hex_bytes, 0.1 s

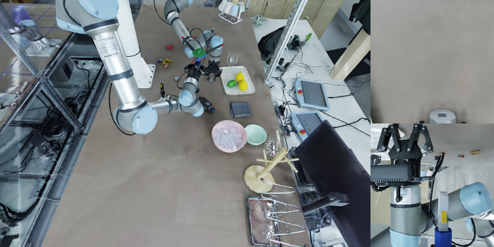R 79 740 981, 26 -2 97, -97 0 26, 20. L 198 991 1118, 0 100 0, -99 0 17, 46. Camera 1009, 0 82 58, 100 0 0

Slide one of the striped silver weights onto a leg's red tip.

800800800800800800FEB800800800800800800EF4
